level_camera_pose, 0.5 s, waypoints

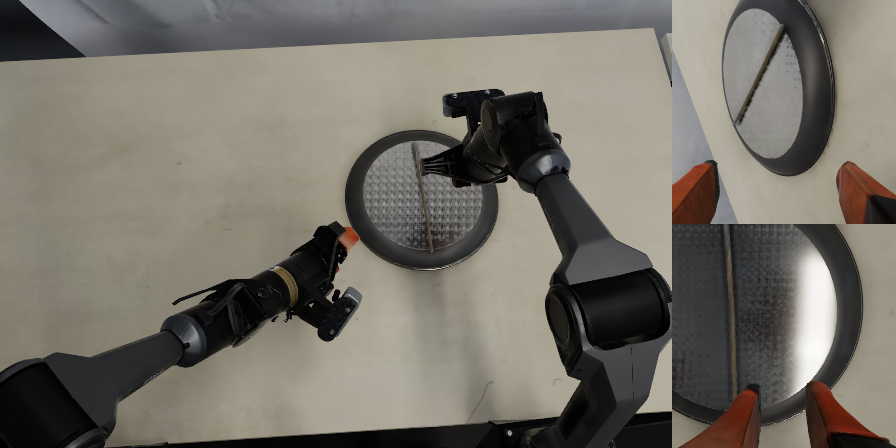R 197 846 406, -3 99 15, 100 1 10, 25. L 7 861 292, 56 61 56, -43 79 -43, 60. Camera 982, 0 93 36, 100 0 0
R549712351497599515600501510025 L502715323556561556457579457060

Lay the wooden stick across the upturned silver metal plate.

done
